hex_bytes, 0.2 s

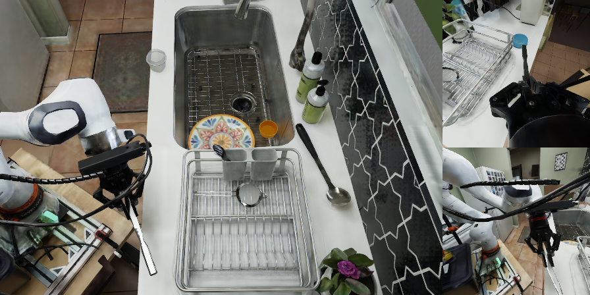R -223 822 296, 31 67 -68, -90 -1 -43, 17. Camera 965, 0 86 51, 100 0 0

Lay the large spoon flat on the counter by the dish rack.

7B982C8E67FB7F07F9FFF
